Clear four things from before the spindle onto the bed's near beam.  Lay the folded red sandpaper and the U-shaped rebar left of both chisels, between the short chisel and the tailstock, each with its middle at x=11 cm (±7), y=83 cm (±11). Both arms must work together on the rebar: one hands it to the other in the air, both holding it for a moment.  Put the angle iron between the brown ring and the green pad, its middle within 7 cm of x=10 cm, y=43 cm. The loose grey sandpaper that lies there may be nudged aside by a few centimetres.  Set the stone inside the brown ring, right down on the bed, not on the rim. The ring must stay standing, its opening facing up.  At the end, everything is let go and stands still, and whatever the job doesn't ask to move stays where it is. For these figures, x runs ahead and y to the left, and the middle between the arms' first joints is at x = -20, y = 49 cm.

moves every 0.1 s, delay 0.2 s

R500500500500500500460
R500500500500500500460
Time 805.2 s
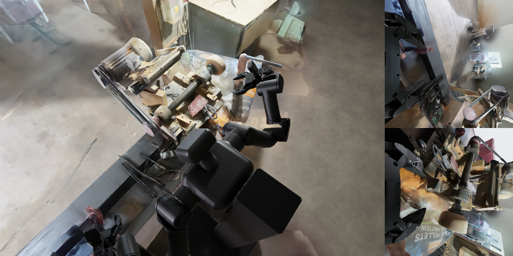C560 R553786485421559518521499598095e608785401 L393790296464558573589498546095e475800243

R500500500500500500460
R500500500500500500460e506494497
R500500500500500500470e506494497
R502501500500500499480
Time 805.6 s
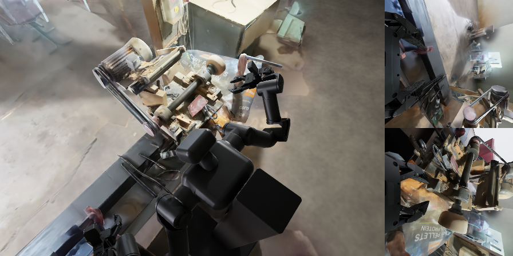C560 R553785486421558518521499598048e609785401 L393790296464558573589498546095e475800243

R500500500500500500491
hold
hold
hold
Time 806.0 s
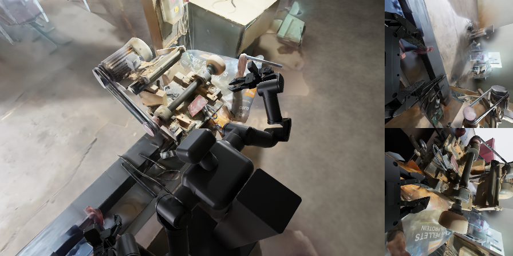C560 R553786485421559518521499598029e610784401 L393790296464558573589498546095e475800243

hold
R501501502501500499500e501499499
R505504506504501496500e503498497
R510508512508503492500e505496493
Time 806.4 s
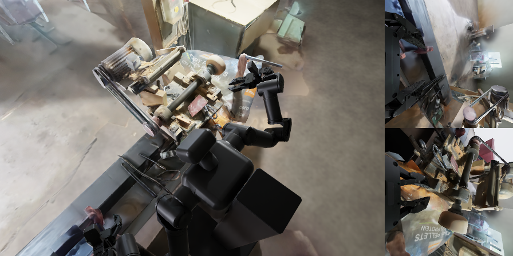C560 R553786486422559518521498598029e610784400 L393790296464558573589498546095e475800243

R515510517512503488500e508495489
R518510520516503485500e510492486
R520508522519503482500e512490483
R519504521522501480500e513488480
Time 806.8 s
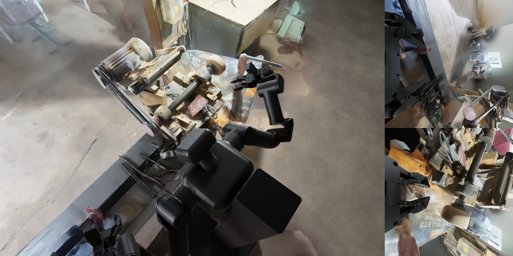C560 R559789494433566534524476594029e613781397 L393790296464558573589498546095e475800243

R515498520525498480500e514485479
R509493516526495480500e515481477
R500488510526492480500e515478477
R488485502526488481500e515475478
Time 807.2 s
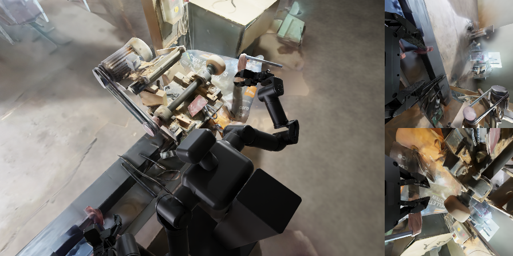C560 R565786504451564559510437577029e618776389 L393790296464558573589498546095e475800243

R476485492525483482500e514473477
R466489480523480484500e513471478
R457493468521477487500e511469478
R452500455517474490500e510468479
